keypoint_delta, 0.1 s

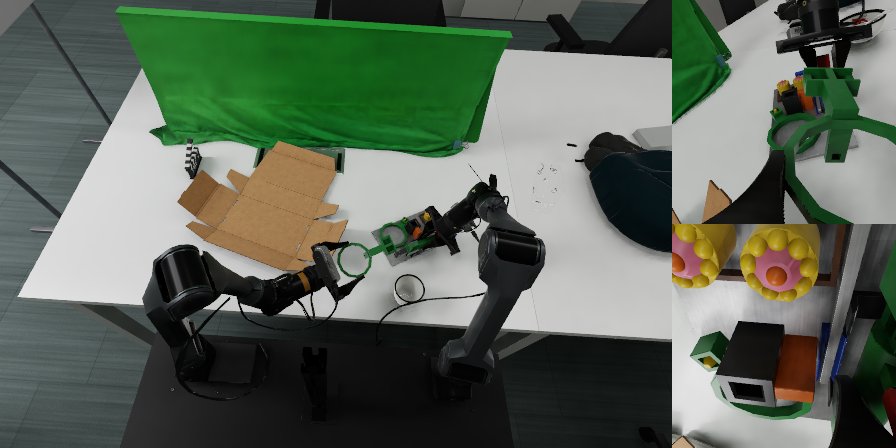R 273 895 494, -45 89 -5, 41 15 -90, 24. L 56 815 393, 83 23 51, 42 35 -84, 86. Camera 934, 2 85 52, 100 -2 0

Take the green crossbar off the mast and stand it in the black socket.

R500500500510504479491497522 L500500500496496509504504491
